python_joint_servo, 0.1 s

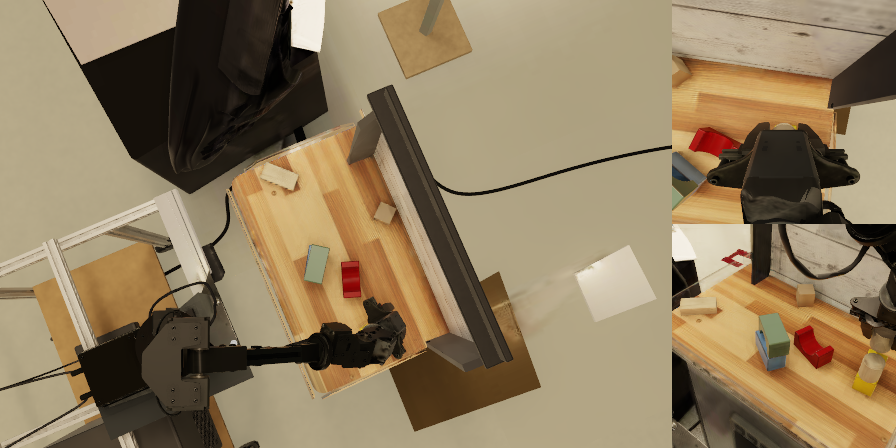R joints -22 11 30 26 31 -51, 324 -102 74, 39 5 -92, 14 -99 0, 28. Camera 265 -16 1220, 3 8 -100, 92 -39 0
arm.servo_j([-0.389, 0.195, 0.525, 0.459, 0.549, -0.890])
arm.gripper.move(0.028)

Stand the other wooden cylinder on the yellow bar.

arm.servo_j([-0.397, 0.221, 0.534, 0.485, 0.518, -0.916])
arm.gripper.move(0.018)
